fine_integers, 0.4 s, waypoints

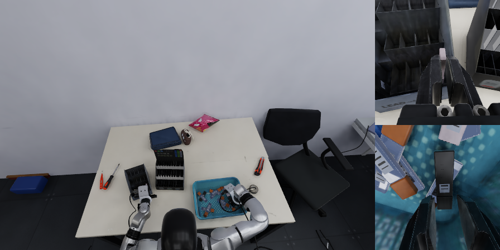R 212 -293 21, -1 0 -100, 47 -89 0, 27. L 337 213 78, 93 10 -35, 11 -99 0, 5. Camera -92 -32 1077, 67 -2 -75, -7 -100 -3
21224,-29307,2080,-30490,-7530,129,2690,33711,21314,7807,-25247,-1375,-17512,544

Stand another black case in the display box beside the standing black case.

21215,-29310,2080,-30491,-7524,134,2808,33736,21039,7683,-25331,-1331,-17546,0
